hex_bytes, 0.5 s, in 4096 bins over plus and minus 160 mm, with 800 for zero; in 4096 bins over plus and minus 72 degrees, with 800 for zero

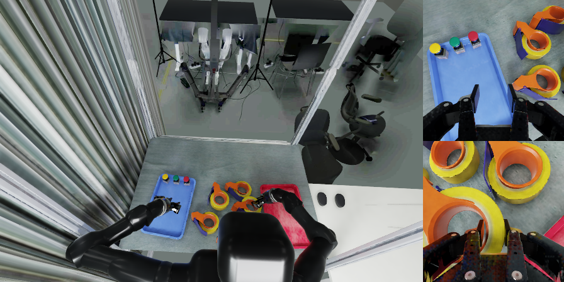R 279 1200 499, -47 87 16, 66 23 71, 31. L -172 1058 436, 28 82 50, 88 -1 -47, 46. Camera 1284, 1 78 62, 100 -2 0

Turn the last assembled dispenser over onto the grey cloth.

6E88A19E07D07FB7DEFFF7FB800801800800800793
